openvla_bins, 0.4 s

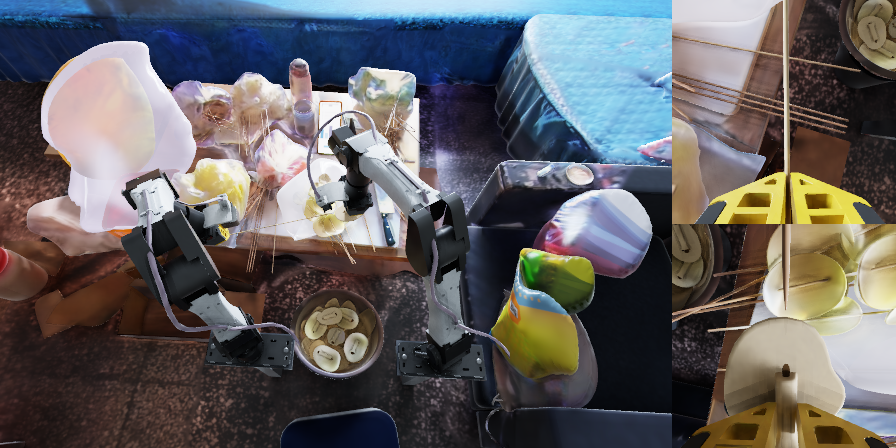R 43 -42 933, -6 47 88, -23 -86 45, 8. L -284 27 906, 48 32 81, 22 86 -47, 1. Camera 1363, 0 -48 -88

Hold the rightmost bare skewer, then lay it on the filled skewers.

121 129 125 128 128 128 0 128 128 128 128 128 128 0
